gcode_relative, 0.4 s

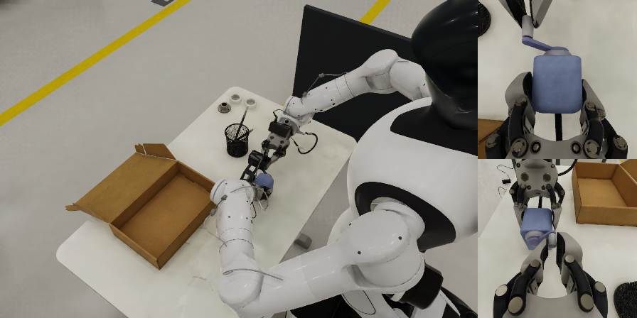R 425 -79 106, -1 97 -25, 100 1 0, 11. L 396 -9 68, 0 -74 -67, -100 0 0, 62. Camera 47 666 1126, 35 -54 -77, -84 -54 0

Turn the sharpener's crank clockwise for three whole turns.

T1 G91 G1 X12.6 Y-0.1 Z-29.7 A0.0 B0.0 C0.0 S8.9
T2 G91 G1 X-0.1 Y0.2 Z0.0 A0.0 B0.0 C0.0 S20.3
